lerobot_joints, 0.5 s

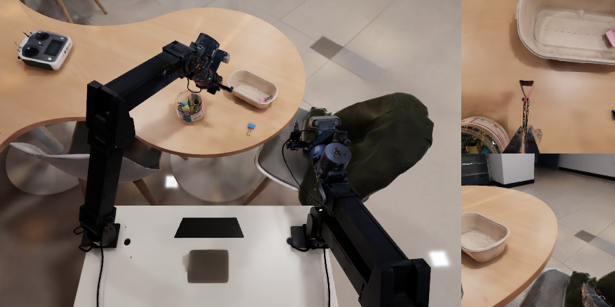R joints 5 38 4 27 3 0, 291 -290 155, 99 4 -15, 4 -100 0, 87. L joints -35 124 113 -48 -1 -2, 458 3 122, 41 -27 -87, -52 -86 2, 2. Camera -186 -33 826, 49 -2 -87, 0 -100 3
{"right_j1.pos": 5.0, "right_j2.pos": 37.6, "right_j3.pos": 4.2, "right_j4.pos": 26.8, "right_j5.pos": 3.5, "right_j6.pos": 0.0, "right_grip.pos": 99, "left_j1.pos": -35.1, "left_j2.pos": 123.7, "left_j3.pos": 112.8, "left_j4.pos": -47.8, "left_j5.pos": -0.6, "left_j6.pos": -2.1, "left_grip.pos": 2}

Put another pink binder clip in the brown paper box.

{"right_j1.pos": 5.0, "right_j2.pos": 37.6, "right_j3.pos": 4.2, "right_j4.pos": 26.8, "right_j5.pos": 3.5, "right_j6.pos": 0.0, "right_grip.pos": 100, "left_j1.pos": -38.9, "left_j2.pos": 137.4, "left_j3.pos": 128.8, "left_j4.pos": -42.2, "left_j5.pos": -0.5, "left_j6.pos": -3.4, "left_grip.pos": 0}
